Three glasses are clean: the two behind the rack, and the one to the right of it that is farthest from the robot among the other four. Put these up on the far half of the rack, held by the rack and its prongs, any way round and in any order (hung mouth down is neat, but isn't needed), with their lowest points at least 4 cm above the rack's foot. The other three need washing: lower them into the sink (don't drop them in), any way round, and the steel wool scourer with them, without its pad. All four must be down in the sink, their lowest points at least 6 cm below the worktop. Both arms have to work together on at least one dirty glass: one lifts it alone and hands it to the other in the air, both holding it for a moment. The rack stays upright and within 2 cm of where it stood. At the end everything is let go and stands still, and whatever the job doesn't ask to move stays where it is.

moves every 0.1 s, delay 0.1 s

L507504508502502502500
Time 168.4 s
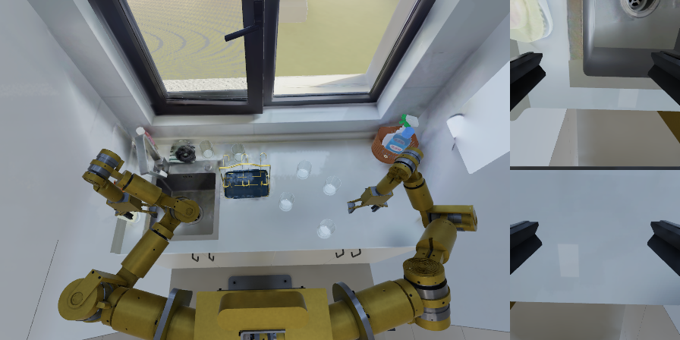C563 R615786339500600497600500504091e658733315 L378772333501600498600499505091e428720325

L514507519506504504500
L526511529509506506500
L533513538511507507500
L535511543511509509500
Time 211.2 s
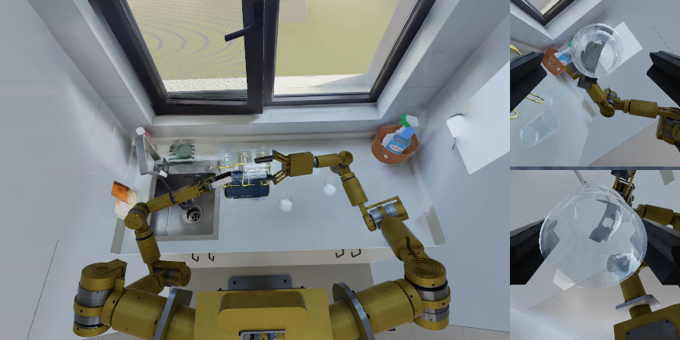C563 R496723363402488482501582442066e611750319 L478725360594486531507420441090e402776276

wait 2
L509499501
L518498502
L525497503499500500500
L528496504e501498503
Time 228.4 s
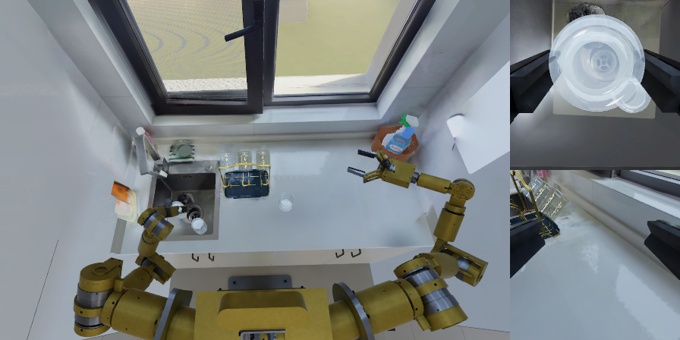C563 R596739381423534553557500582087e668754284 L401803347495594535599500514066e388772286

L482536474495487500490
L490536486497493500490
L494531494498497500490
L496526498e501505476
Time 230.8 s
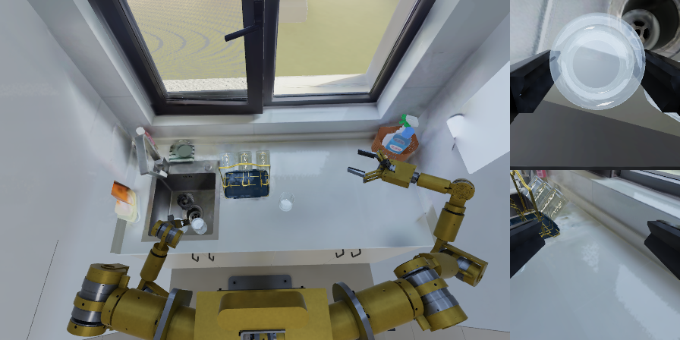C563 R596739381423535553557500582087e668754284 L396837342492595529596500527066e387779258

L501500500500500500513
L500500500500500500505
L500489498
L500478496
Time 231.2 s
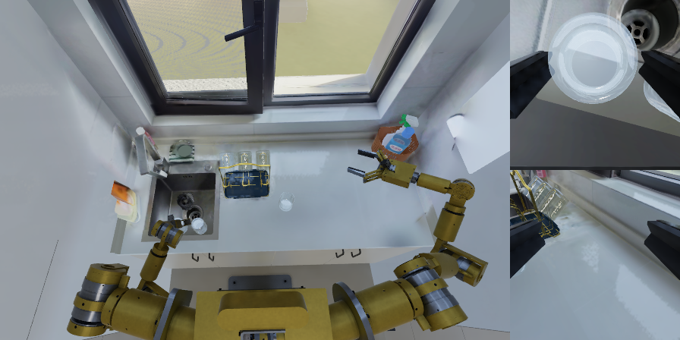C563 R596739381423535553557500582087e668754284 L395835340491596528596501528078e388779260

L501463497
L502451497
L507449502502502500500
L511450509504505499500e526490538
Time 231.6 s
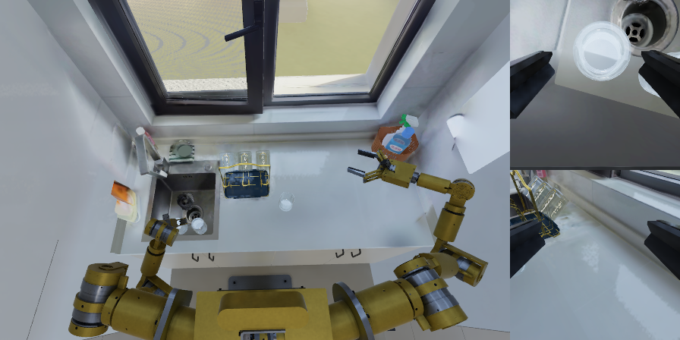C563 R596739381423535553557500582087e668754284 L395820338491596528596501527078e391777268

L520456522505512499500e524488538
L531461534506517498500
L536465536507518499500
L540467535508518500500
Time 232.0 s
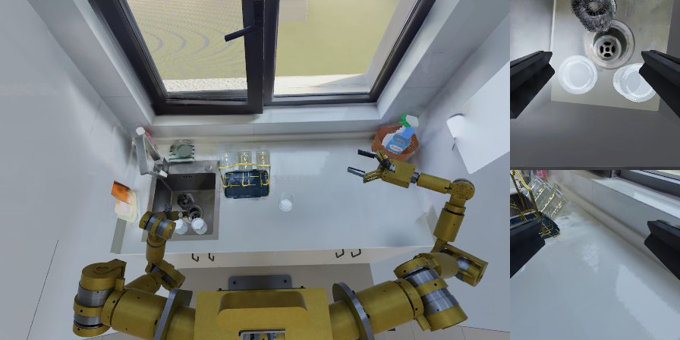C563 R596739381423535553557500582087e668754284 L406801349499593536600499505078e400772284

L549472524506516500512
L555477515504513499512e533486513
L560481506503510499509e537487505
L563484500503508499500
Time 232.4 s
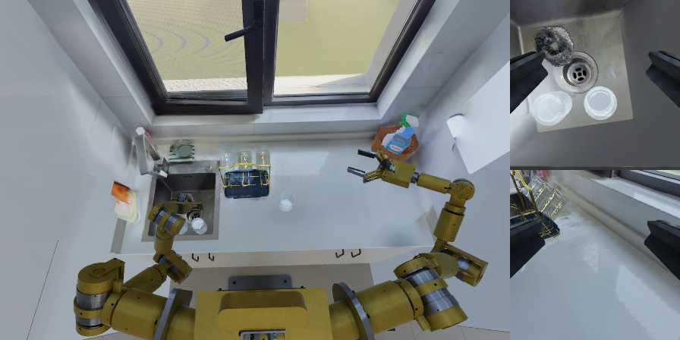C563 R596739381423535553557500582087e668754284 L428792356507591541599499484089e410766291

L563486496503507500500
L562488493502505500500
L563489491502505499500
L562489491502505499500
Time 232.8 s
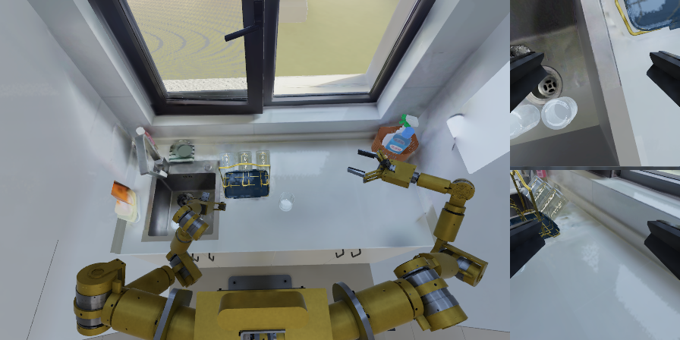C563 R596739381423535553557500582087e668754284 L454787355511589544597499477089e423761291

L562489491503505498500e514487506
L561488493504504497500e507487513
L557486498507504496500
L557485499509504493500
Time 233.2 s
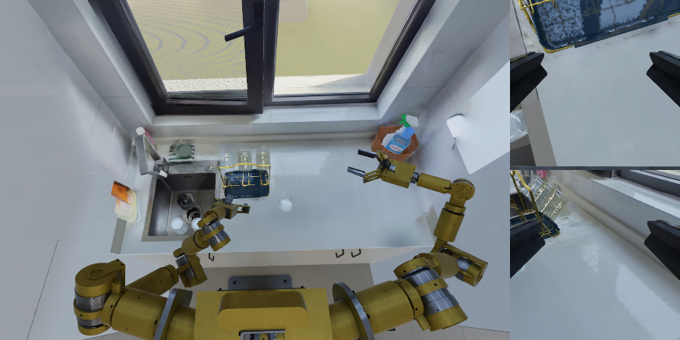C563 R596739381423535553557500582087e668754284 L481782353518585549596496471089e430756293

L559486497506505496500
L558487497503507500500e509468532
L558483500503508502500
L557482501503508504500
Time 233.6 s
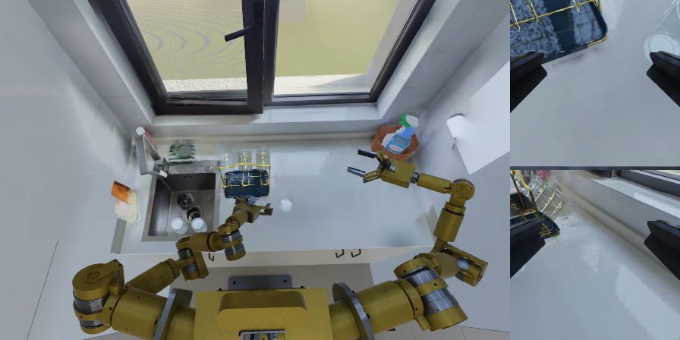C563 R596739381423535553557500582087e668754284 L507777351527582551592494462089e434743302

L552482501502508504500e515429540
L548481503502507504500
L535482507503505504500
L525485507503503502500
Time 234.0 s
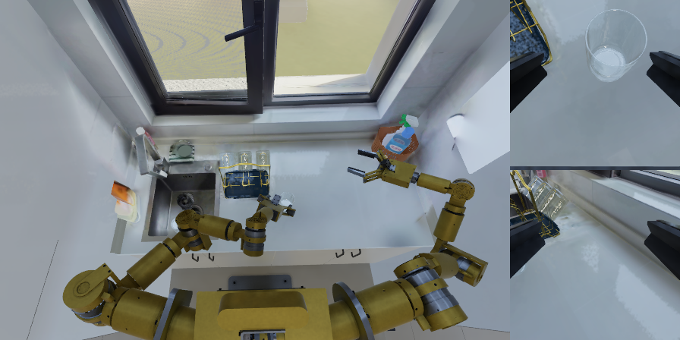C563 R596739381423535553557500582087e668754284 L526773349528583548588497453089e439721314

L513490505
L501494505
L500498501
hold
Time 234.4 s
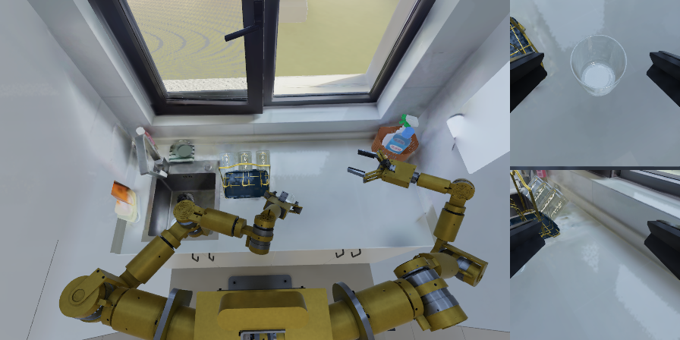C563 R596739381423535553557500582087e668754284 L532770351528582549587499451089e441708316

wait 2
L501509502
L503518502499501501500
L503524504e501504498
L504525506e501504498
L503522508
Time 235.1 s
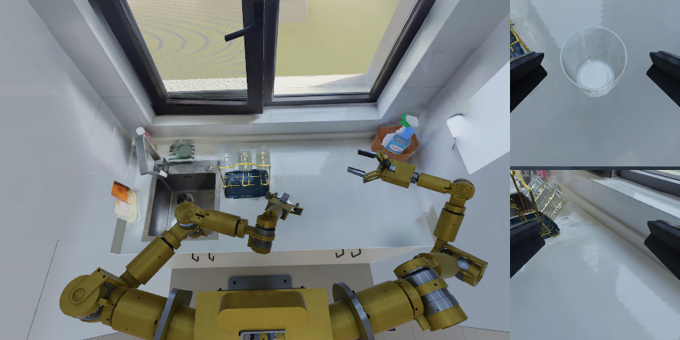C563 R596739381423535553557500582087e668754284 L534778352528583548587500450089e441710315

L503520507
L502518505
L502516505
L501509503500500501460
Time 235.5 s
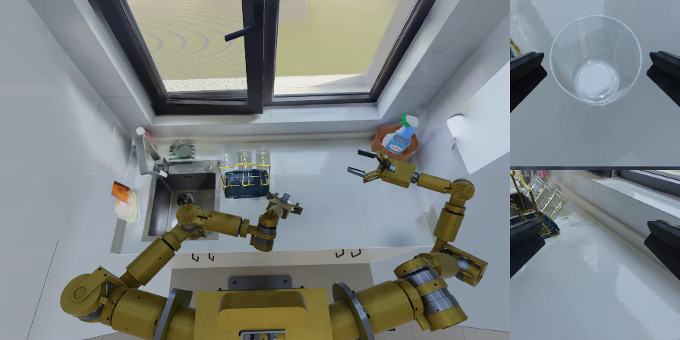C563 R596739381423535553557500582087e668754284 L535785355528583548587500451089e441712315

L499502500500500500460e501492502
L500499500500500500460e500492503
L500499502501500500460
L501499501501500500460
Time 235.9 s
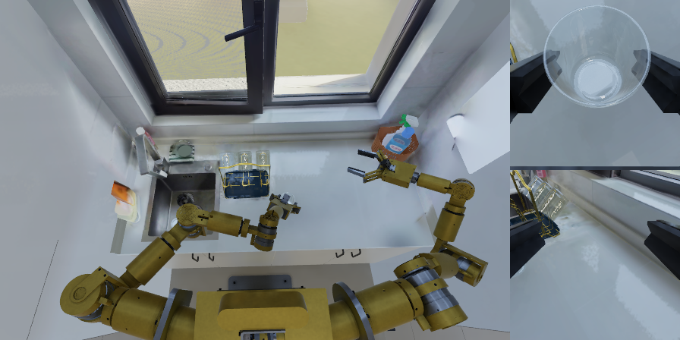C563 R596739381423535553557500582087e668754284 L535787355527583548587500451067e442711315

L500500499500500500460
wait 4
L500489500
L500478500
L494472500501499498490
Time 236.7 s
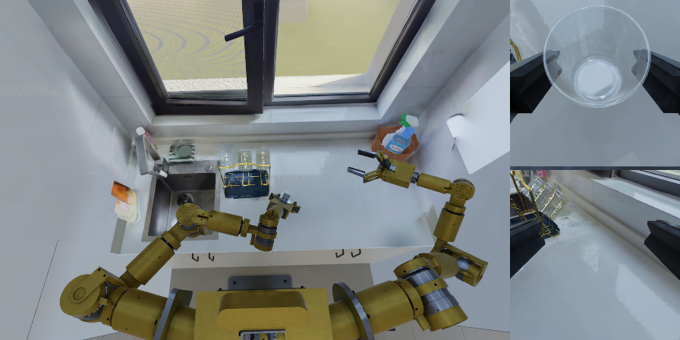C563 R596739381423535553557500582087e668754284 L534783356527583548587500451067e440710316

L487472499503497497490
L472485497505495493490
L459498495507492490490
L446507495507491489490
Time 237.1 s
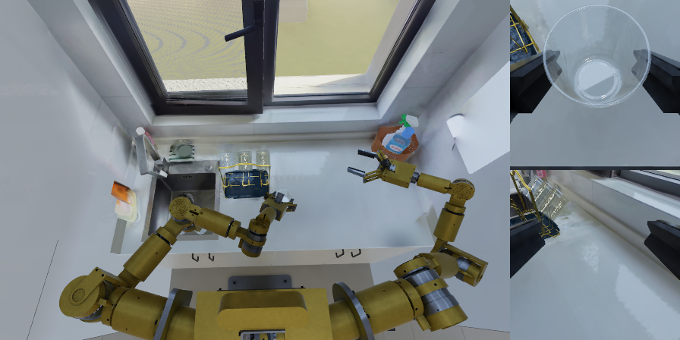C563 R596739381423535553557500582087e668754284 L524774354531576557591494459067e432712321

L440512492507490489490
L435511494504491494490
L435509496501492499490e465542497
L436502502498492503490e470537494
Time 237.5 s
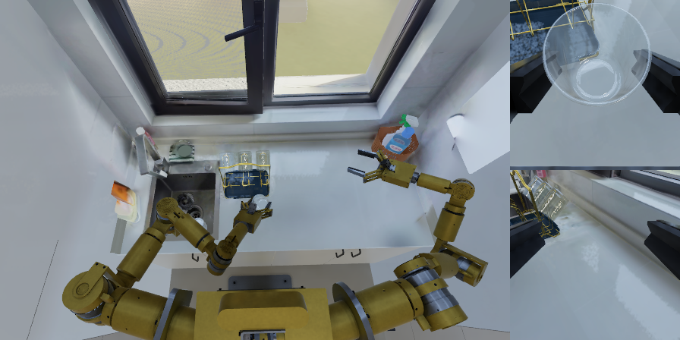C563 R596739381423535553557500582087e668754284 L501776352531567567594488469067e418724325

L436504500494493506490
L438497505493494508490
L438494509491495511490e481507501
L439494512491497511490e479510500
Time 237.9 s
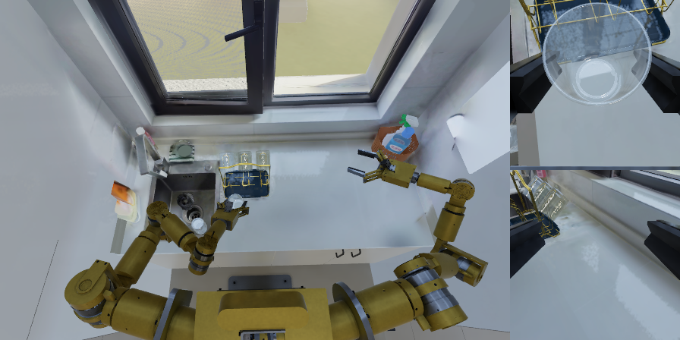C563 R596739381423535553557500582087e668754284 L471775354514576563598499479067e404732325

L440499511490497509490
L440502515491499507490
L440504519493501505490e449508500
L441513524495503501490e444532481
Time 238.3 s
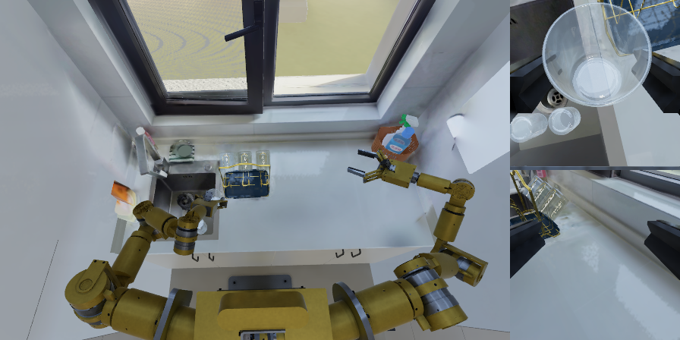C563 R596739381423535553557500582087e668754284 L449776358505585552597507479067e392734325

L445523524495505496490
L450538523496498496490
L455547524498491497490
L466555521500486499490
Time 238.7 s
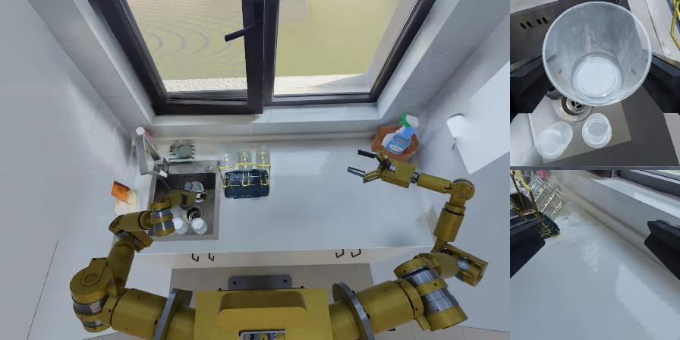C563 R596739381423535553557500582087e668754284 L427789370511587549597501477067e368747313

L476560518501481500490e502536465
L486563515502478501490e523539467
L495567510502476500490
L497561508502481501490
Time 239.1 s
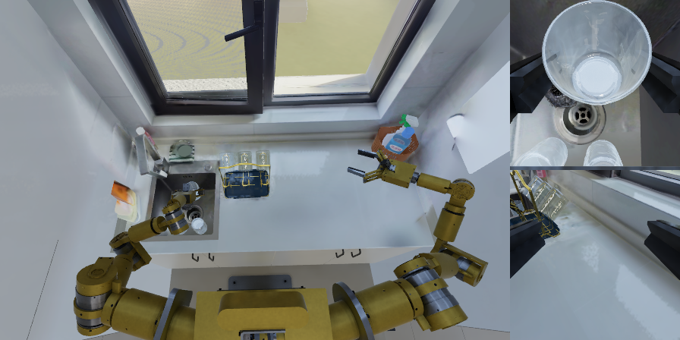C563 R596739381423535553557500582087e668754284 L418813380493584554599500512067e369759302

L498554508501486501490
L499543507500492500490e519514486
L499533505500496501490e513511487
L500527501
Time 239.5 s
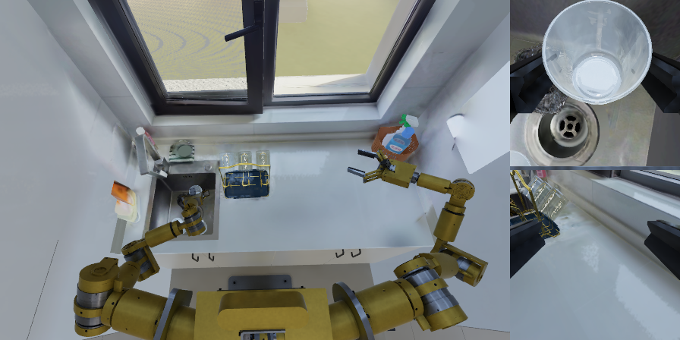C563 R596739381423535553557500582087e668754284 L417831384485583554596501527067e376764296

L500521502
L499511501
L499503500
hold
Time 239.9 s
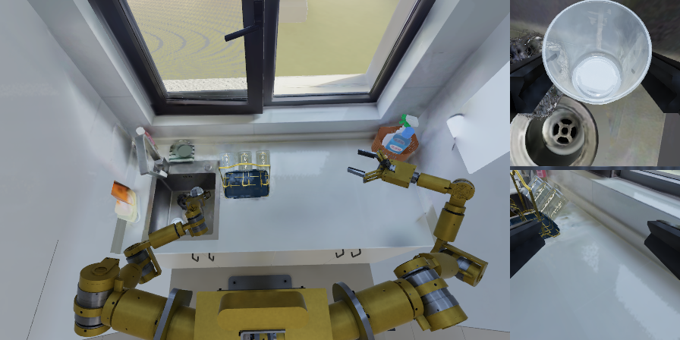C563 R596739381423535553557500582087e668754284 L417836384484583554596501527067e377765295

hold
L500500500500500499514
L500500499500500499514
L499500500500500500512
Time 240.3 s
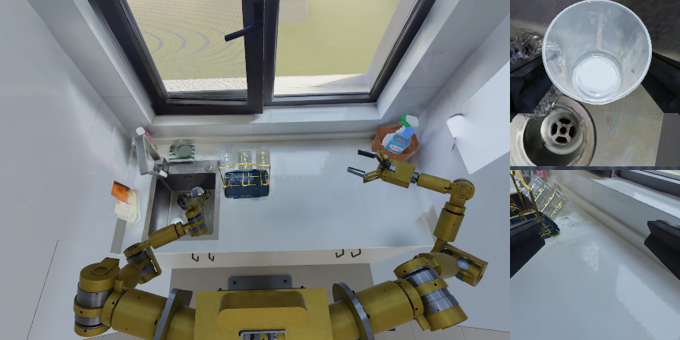C563 R596739381423535553557500582087e668754284 L418837384485583554597501526076e377766295

hold
L501489497
L500478495
L499464489496503498500
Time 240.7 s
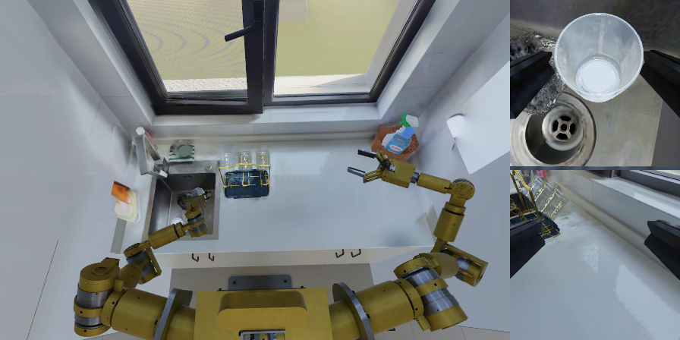C563 R596739381423535553557500582087e668754284 L418834383485583554596501526079e377765295

L498454484493506496500
L501448481494513495500e486495505
L504446475494519495500e488496504
L510450476500519500500
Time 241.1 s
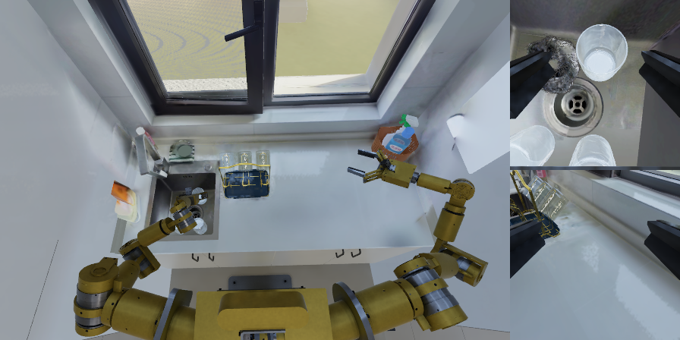C563 R596739381423535553557500582087e668754284 L419813372499590544600498507079e373762299

L518451482507521503500
L514452491504522502500
L504451500500520500500e505486521
L498459507499514499500e508488519
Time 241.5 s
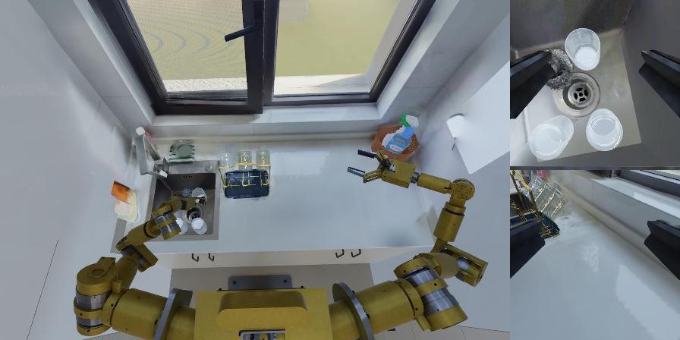C563 R596739381423535553557500582087e668754284 L421793367509588547597503476079e371758304

L499471508498509497500
L499484507499504498500
L499494504
hold
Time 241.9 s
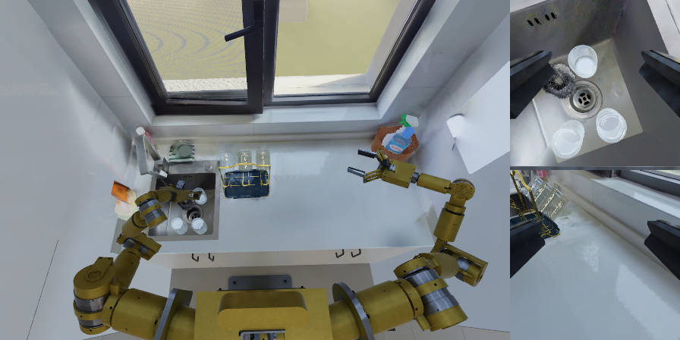C563 R596739381423535553557500582087e668754284 L423785369516588544595499467079e372755309

hold
hold
hold
hold
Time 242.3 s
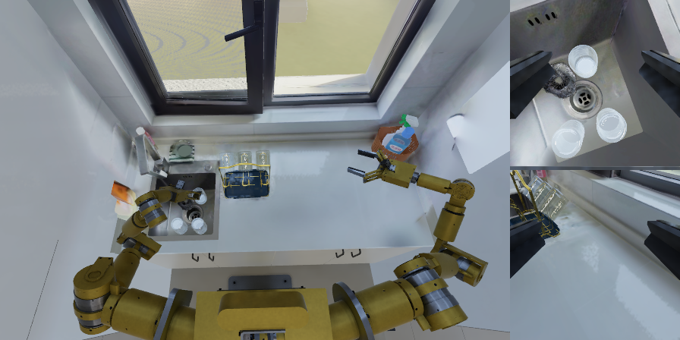C563 R596739381423535553557500582087e668754284 L422785369516588544595499467079e372755309

hold
hold
hold
hold
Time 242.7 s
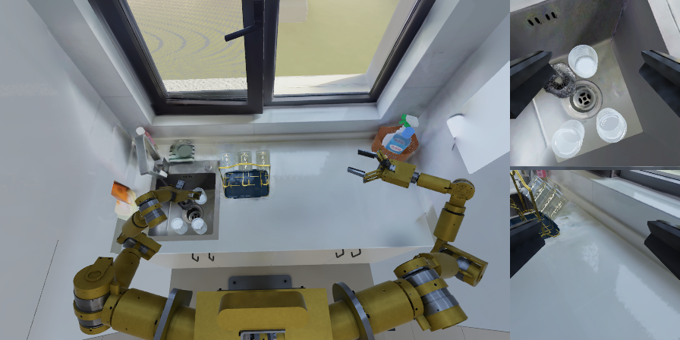C563 R596739381423535553557500582087e668754284 L422785369516588544595499467079e372755309

hold
hold
hold
hold
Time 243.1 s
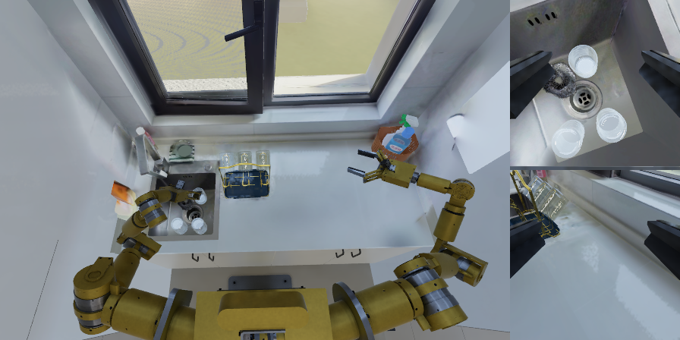C563 R596739381423535553557500582087e668754284 L423785369516588544595499467079e372755309

done
